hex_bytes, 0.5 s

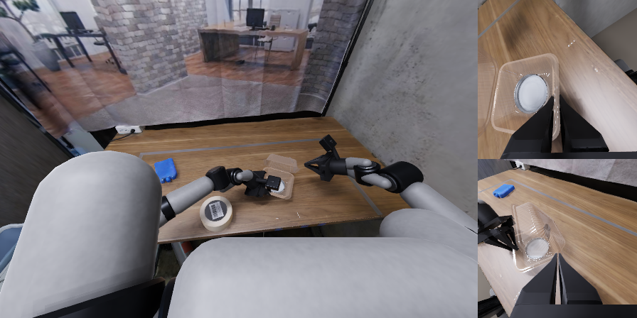R 268 435 397, -60 56 57, 70 3 71, 2. L 121 534 333, 68 73 -4, -36 29 -89, 8. Base. Camera 574, 0 71 70, 100 0 0

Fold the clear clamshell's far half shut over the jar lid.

9538579D4802602809FFF8008298237F08037F2989800800800
